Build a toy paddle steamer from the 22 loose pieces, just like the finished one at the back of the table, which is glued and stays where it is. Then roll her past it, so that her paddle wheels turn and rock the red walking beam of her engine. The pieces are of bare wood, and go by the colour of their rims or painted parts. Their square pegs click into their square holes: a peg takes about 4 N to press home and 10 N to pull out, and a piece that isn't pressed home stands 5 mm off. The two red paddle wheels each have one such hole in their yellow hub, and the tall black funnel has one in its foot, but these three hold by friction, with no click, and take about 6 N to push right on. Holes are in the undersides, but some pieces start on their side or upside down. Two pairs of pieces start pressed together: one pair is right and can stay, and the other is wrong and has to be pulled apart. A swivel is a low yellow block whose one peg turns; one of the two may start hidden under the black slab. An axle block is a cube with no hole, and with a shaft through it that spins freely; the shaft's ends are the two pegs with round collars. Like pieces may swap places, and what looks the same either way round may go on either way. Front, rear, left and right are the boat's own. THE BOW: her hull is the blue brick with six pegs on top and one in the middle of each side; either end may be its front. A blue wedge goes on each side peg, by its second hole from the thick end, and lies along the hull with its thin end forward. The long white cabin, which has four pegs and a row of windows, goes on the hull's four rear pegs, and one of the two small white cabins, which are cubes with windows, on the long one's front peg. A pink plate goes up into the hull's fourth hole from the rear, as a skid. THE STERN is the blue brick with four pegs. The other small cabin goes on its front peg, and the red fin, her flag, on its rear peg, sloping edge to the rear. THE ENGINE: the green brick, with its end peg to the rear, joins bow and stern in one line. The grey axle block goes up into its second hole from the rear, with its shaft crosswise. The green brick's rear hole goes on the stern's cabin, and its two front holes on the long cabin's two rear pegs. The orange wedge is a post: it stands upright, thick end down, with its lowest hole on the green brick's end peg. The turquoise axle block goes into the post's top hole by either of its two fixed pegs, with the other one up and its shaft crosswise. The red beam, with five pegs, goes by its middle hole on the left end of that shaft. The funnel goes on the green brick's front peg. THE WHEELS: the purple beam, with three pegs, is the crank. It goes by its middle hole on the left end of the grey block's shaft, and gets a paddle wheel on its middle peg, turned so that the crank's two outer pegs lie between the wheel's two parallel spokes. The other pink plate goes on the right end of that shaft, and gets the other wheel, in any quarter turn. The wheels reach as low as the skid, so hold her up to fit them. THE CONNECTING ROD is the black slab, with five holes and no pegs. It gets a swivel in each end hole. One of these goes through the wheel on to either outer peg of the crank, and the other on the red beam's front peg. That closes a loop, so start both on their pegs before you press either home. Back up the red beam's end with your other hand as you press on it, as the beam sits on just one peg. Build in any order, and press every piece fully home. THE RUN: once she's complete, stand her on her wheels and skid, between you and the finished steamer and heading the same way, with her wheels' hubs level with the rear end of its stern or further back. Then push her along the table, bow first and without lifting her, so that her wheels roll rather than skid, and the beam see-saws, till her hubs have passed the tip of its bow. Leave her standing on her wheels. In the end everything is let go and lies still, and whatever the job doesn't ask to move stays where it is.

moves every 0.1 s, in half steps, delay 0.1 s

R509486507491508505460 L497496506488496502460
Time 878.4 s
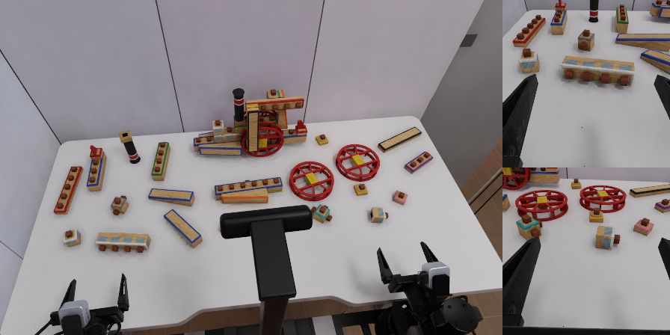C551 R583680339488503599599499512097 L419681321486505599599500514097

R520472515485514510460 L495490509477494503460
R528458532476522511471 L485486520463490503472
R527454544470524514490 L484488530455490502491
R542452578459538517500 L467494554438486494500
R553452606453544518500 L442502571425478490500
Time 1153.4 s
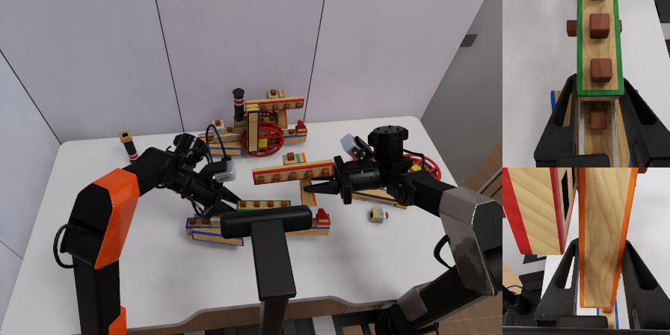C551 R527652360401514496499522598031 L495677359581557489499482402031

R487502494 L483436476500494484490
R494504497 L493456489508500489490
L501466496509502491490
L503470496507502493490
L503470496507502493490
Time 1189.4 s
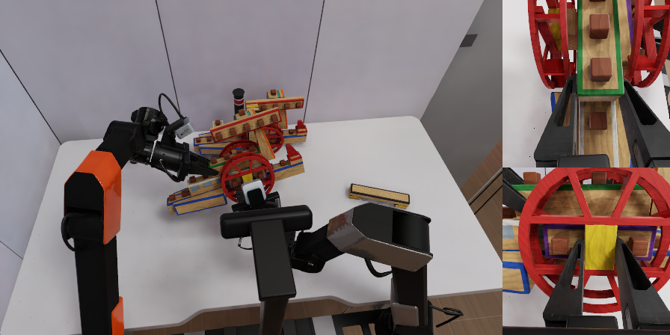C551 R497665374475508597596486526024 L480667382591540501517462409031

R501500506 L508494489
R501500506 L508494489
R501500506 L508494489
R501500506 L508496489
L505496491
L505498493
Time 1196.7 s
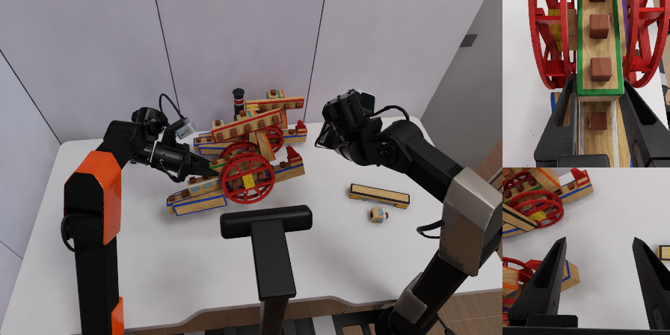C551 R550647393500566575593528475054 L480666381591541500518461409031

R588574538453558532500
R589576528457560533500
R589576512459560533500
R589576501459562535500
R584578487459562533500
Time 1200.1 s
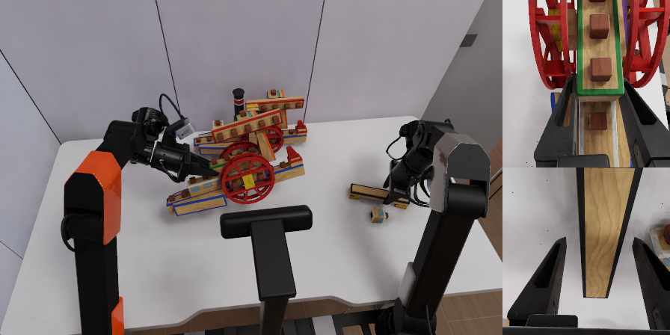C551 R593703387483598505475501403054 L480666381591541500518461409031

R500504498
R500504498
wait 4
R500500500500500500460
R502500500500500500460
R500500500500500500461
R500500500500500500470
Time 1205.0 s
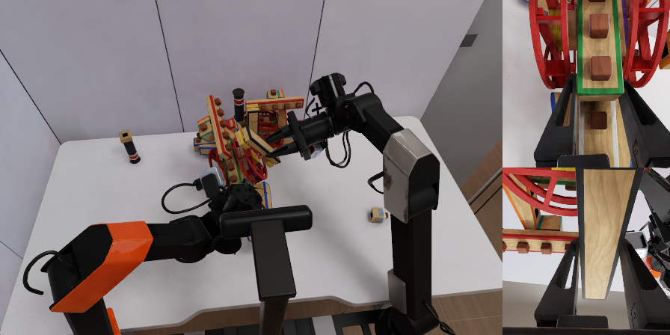C551 R506648382408534481526518405031 L493667372508538592586451513031

R498504500 L495492507506492499490
R498502502 L493488507506492499490
R498504502 L493486507506492499490
R498504500 L493486507506492499490
L497490506504494497490
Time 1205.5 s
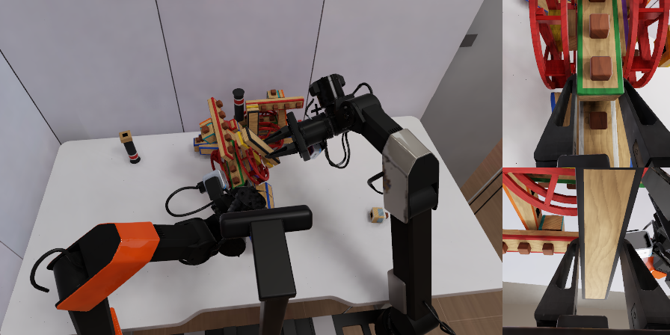C551 R506649382408534481526518405031 L494667372506536593586451513031

L497494504
hold
hold
hold
hold
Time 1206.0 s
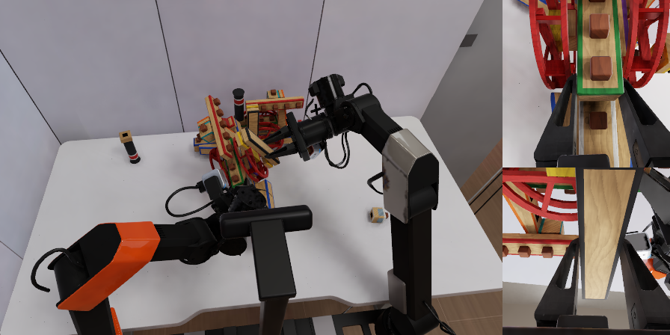C551 R506649382408534481526518405031 L493666373505535594586450514031

hold
R488510498498502500490
R476522495496506499490
R483516492
R497498492
R501492496
R500494498
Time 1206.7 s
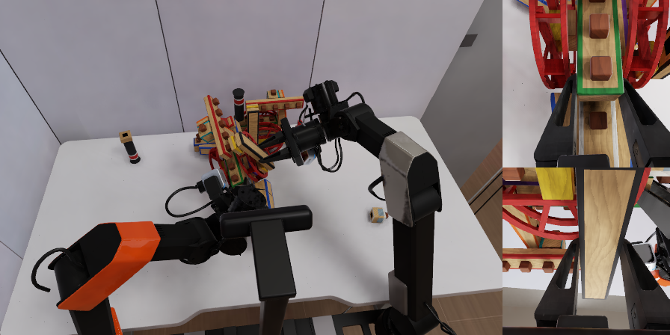C551 R503653382408534483524515404031 L493666373505535594585450514031

R500496498
R500496498
R500496498
hold
hold
hold
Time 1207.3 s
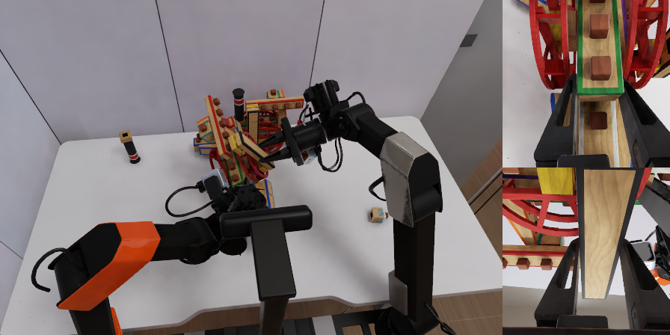C551 R503652381408534483524516404031 L493666373505535594585450514031

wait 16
R500498502
R500498502498500500490
hold
hold
hold
hold
hold
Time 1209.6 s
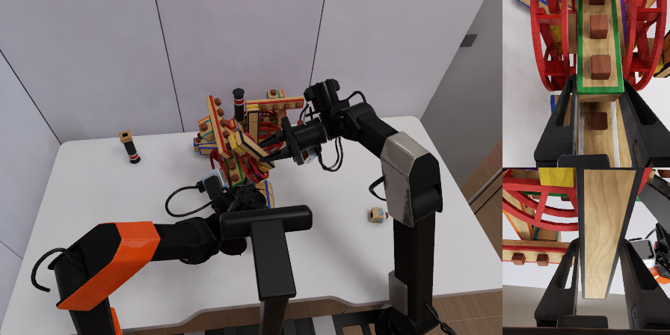C551 R503651381407534482524516404031 L493666373505535594585450514031

hold
hold
R500502502496502499490
R501504504492506499490
R502504502496504499490
hold
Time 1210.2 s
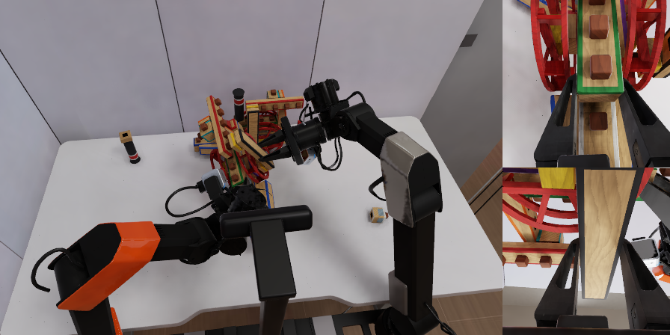C551 R503652382407533483523512403031 L493666373505535594585450514031

hold
hold
hold
R500500500
R496500499
R496502497
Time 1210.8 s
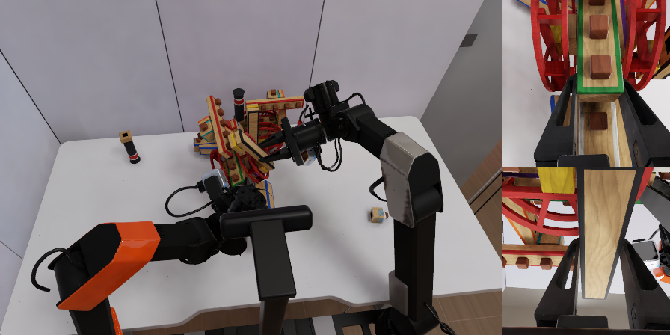C551 R503652382407533483522512403031 L493666373505535594585450514031

R494502497
R492504497
R490504497
R495502495
R495502495
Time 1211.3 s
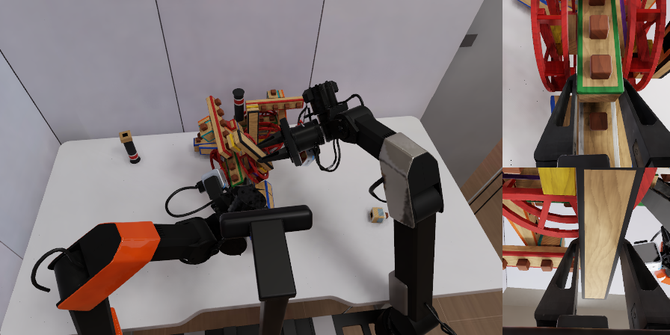C551 R502653382407533484521512403031 L493666373504535594585450515031

R496502497
R496502497
R496502497
R496502497
R496502497
R496502497
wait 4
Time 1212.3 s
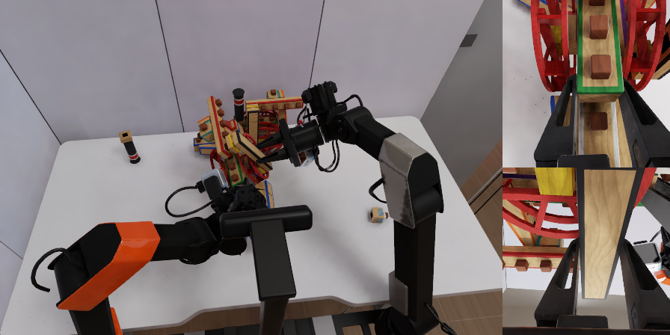C551 R502653381407533484522512403031 L493666373505535594585450514031

hold
hold
hold
R498502500
hold
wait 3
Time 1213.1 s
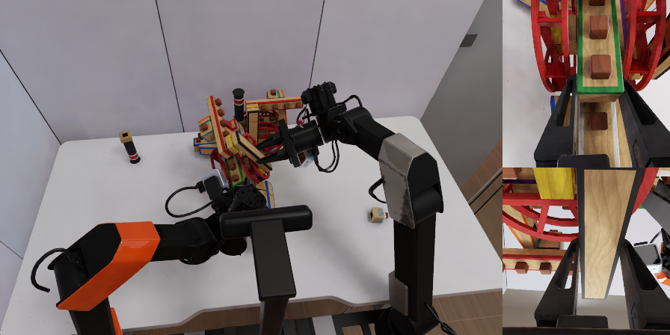C551 R501653381407534484522512403031 L493666373505535594585449514031

R496500499 L497502504
R496502499500500498490 L496502503
R494504497500498500490 L502498502500500498490
R493504495497498506490 L510492499503502494490
R493502495497498506490 L508492499
R497502494 L508494501
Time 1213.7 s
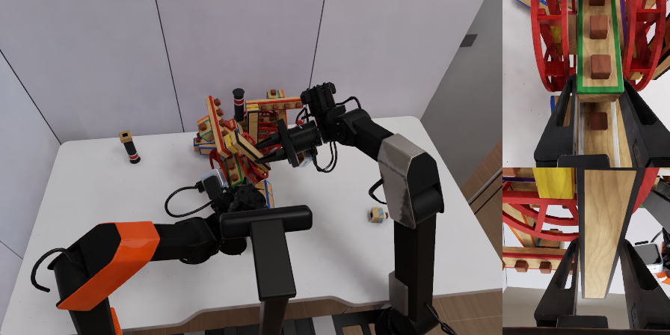C551 R501653382407532484521512403031 L493666373504535594585450515031

R497500494 L510494501
R497502494 L510492501
R497502494 L508494501
R497502494 L508494499
R497502494 L508494501
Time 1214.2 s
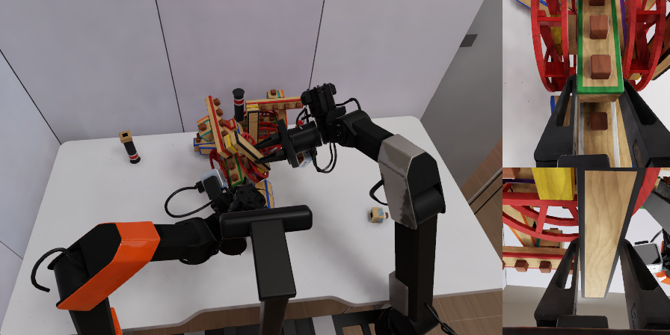C551 R500653381406531484521513403031 L493666373505534594585449515031

R497502496 L506496501
R499502496 L504496501
L504496501
hold
hold
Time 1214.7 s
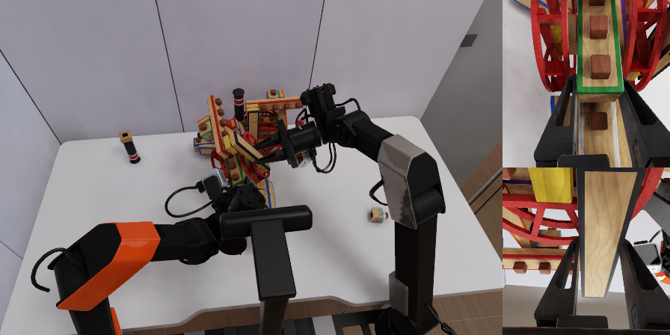C551 R500653381406531483522513403031 L494665373506534594584448514031

R500502500 L496502499499500504490
R502504502498498502490 L490508501497498506490
R502504502 L492508501
R501502504 L494506501
L494504503
L494504503
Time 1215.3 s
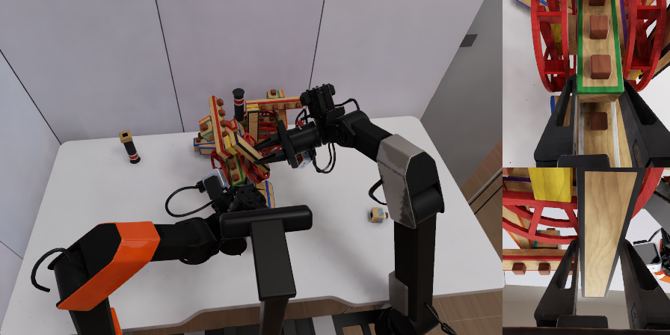C551 R500653381406530482523512403031 L493666373505535594585449514031

L494504503
L494504503
L494504501
L496502499
hold
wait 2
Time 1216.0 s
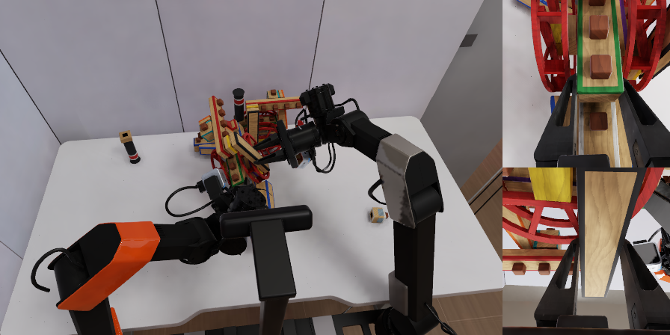C551 R500653381406530481523512403031 L493666373505535594585450514031

hold
hold
R502500502502500500521
R502500502502500500521
R500500502500500500518
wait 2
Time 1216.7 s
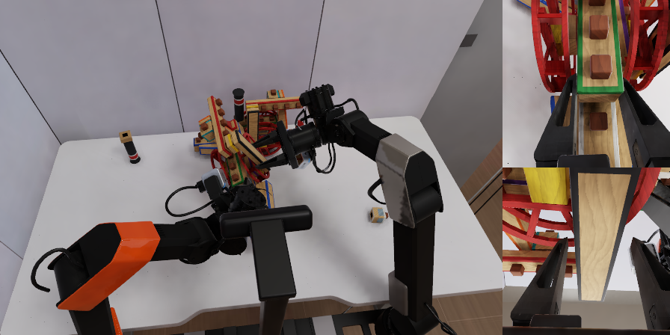C551 R500654381407530481523511403052 L493666373505535594585450514031

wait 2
R524490505
R547482508
R557480513
R551482515
R527492510
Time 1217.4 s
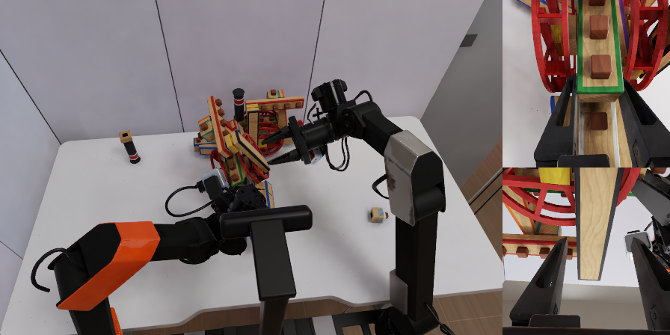C551 R508650382407530481524513404052 L493666373505535594585450514031

R509500507
hold
hold
hold
hold
R498502482509498491519 L481492508498504516490
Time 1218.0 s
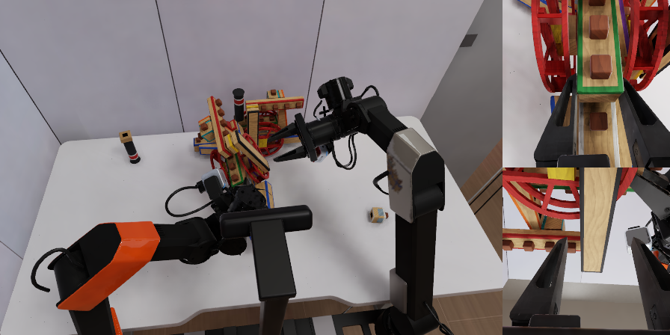C551 R511650383407530481523512403052 L493666373505535594585450514031

R495506463520496484519 L462486515498508532490
R497506429536488472511 L428470523496510550490
R504502406549482464500 L406460524492512561490
R506494390552478460500 L395456517489516567490
R509490386555476463500 L394456506487520565490
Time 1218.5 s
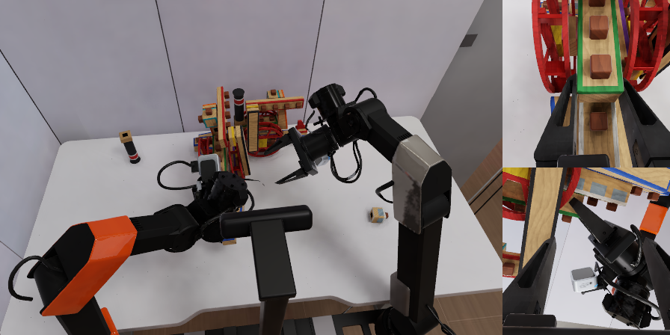C551 R510655371419556486536531412071 L479664377499543590600493505031

R510486405546480474500 L427474488486532559490
R514482425537484483500 L455490474485540554490
R512484455523490491500 L512520455484556544490
R508488471513494496500 L550542442483564536490
R505494491506498497500 L569552436484564528490
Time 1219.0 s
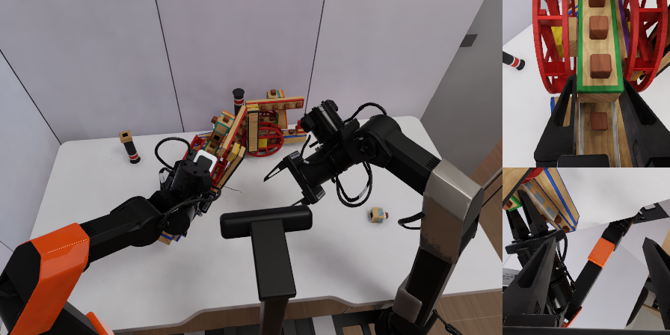C551 R512653354432574497555547431071 L469664371507555583585541466031

R503498494 L569550436487558523490
L553536450492544515490
L541524463495532509490
L522508483500516502490
L513500496500506498490
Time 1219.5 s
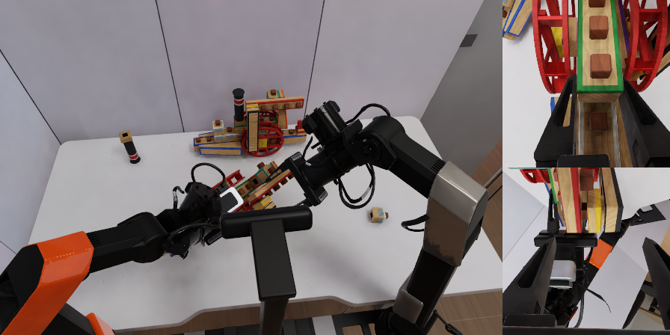C551 R512652353433574498556548432071 L481674359527565571557549434031

L508496499
L508496499
L508496499
L508496501
L506496501
hold
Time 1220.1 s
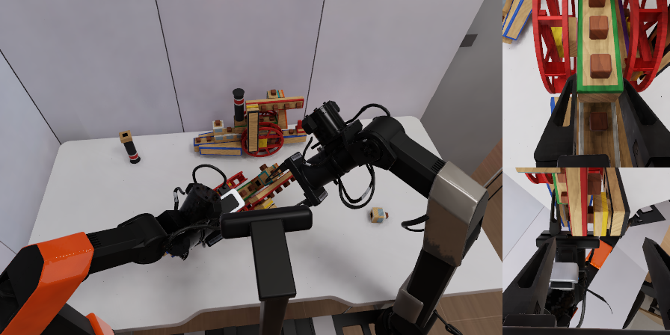C551 R512652353433575498556548432071 L482674359528565570556548433031

hold
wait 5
R488516500498500502500
R473530503496498503500
R471536502
R473536503
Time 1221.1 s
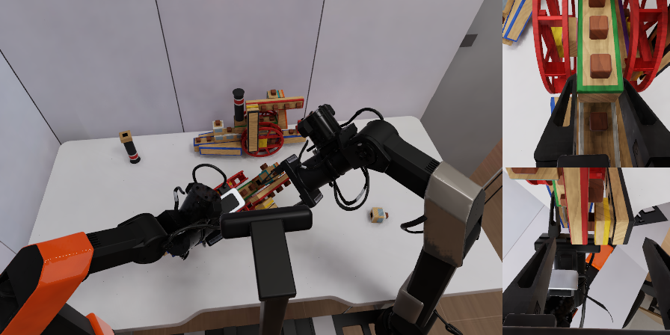C551 R509655353432573497556549433071 L482673359529565571556548433031

R476534501496498501500
R478530501
R486520502
R494508501
hold
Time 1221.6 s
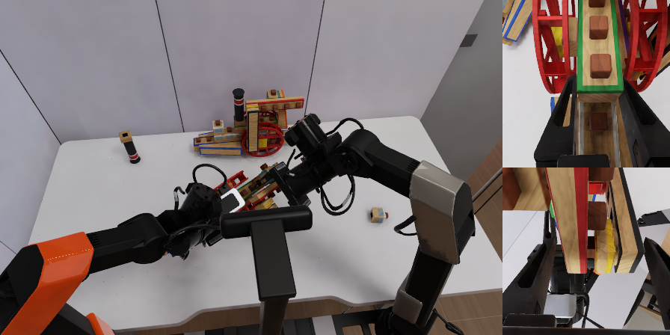C551 R505661353432573495556548433071 L482673359529565570556548433031

hold
hold
R500502500498502502463
R500502502498502502463
R500500500500500500477
R500500500500500500487
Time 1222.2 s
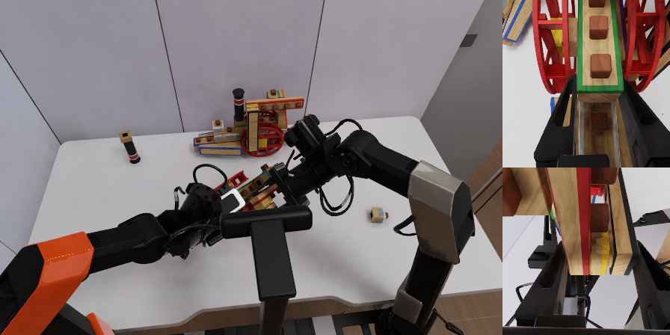C551 R505662353432573494556547432048 L482673359529565570556548433031

R500500500500500500488
R500500500500500500487
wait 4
R500498500500500500523
R500500500500500500523
R500500500500500500516
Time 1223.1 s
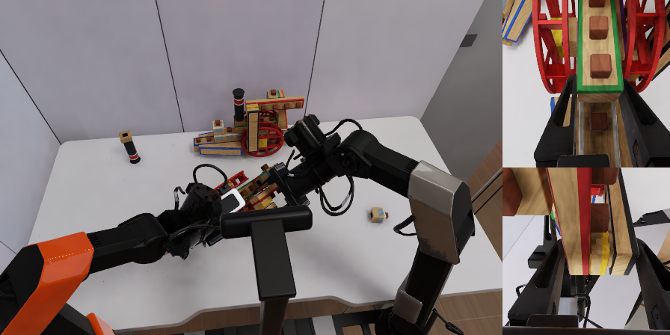C551 R505662353432573494556547432061 L482673359529565570556548433031

hold
hold
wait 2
R520478501502498500500
R538456501
R542450505
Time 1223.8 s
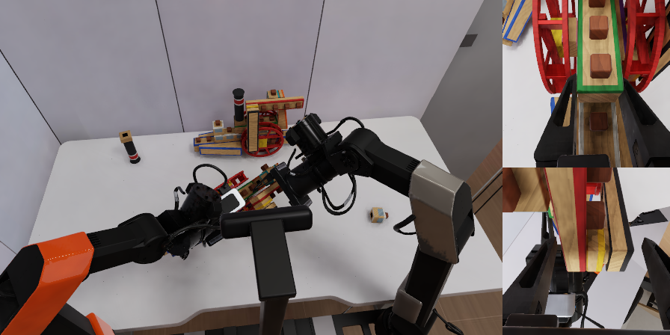C551 R507660353432573493557546432070 L482673359529565570556548433031

R536456505
R520476503
R506490503
hold
hold
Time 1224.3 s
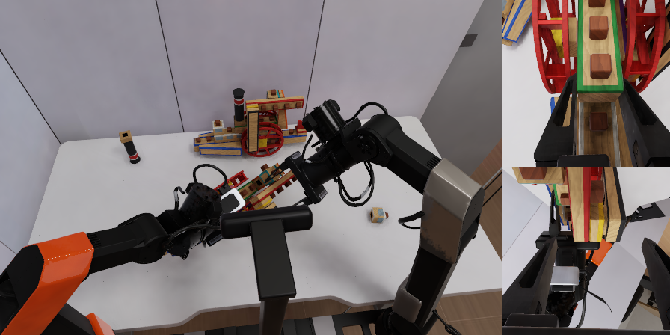C551 R512653354432573494556547432070 L482673359529565570556548433031

hold
hold
R527510510499506496484
R554520521497514492484
R591536528492524485491
R615542529488530482500
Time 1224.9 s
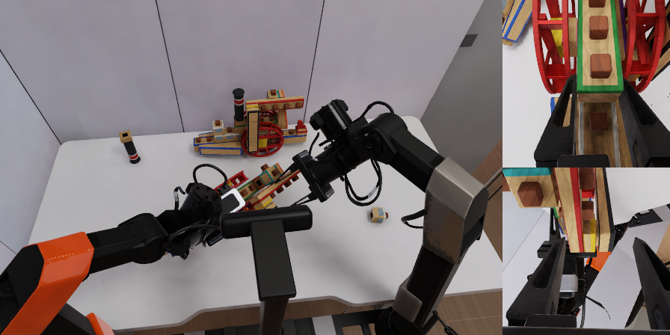C551 R519656357434575497554544428055 L482673359529565570556548433031

R632550521484536480500
R636552512482538482500
R636558512480540483500
R631562519478542485500
R625568528475540489500
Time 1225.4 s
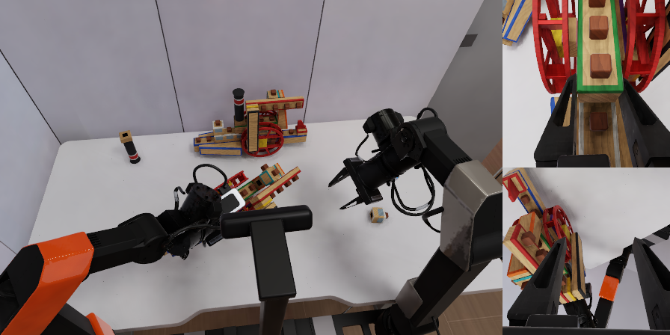C551 R551669363447585504535526410054 L482673359529565570556548433031

R620572536475538493500
R620578538472538498500
R620580536474536501500
R610576522475534503500
R597572511477530505500
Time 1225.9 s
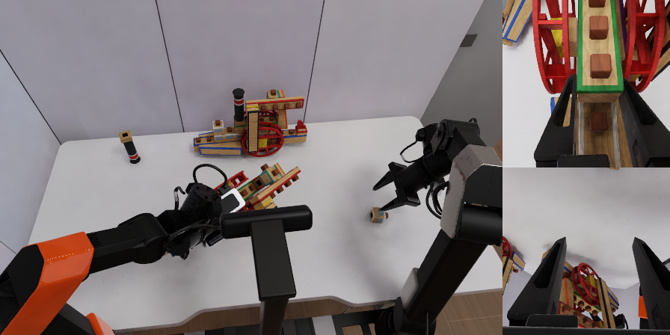C551 R581685371451587505506509401054 L482673359529565570556548433031

R552564503485518504500
R510558501492510503500
R490534497494502503500
R494512497
R498504500
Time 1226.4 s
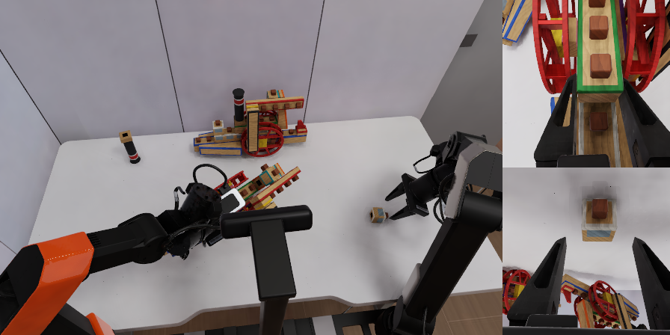C551 R590696372450586503494500400054 L482673359529565570556548433031

hold
R492514501
R484524502
R482528500
R482526498500498502500
R484526498
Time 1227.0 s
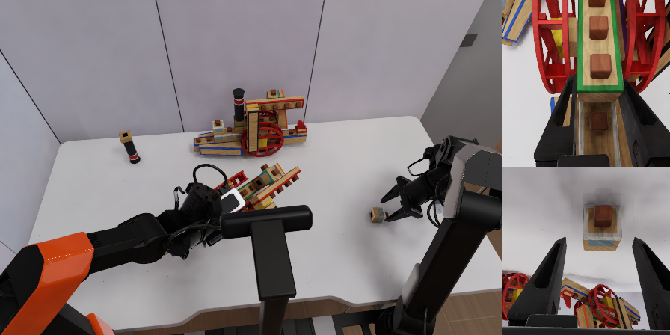C551 R587700373450586503494500400054 L482673359529565570556548433031

R484528498
R484526498
R486524498
R492516499
R496508497
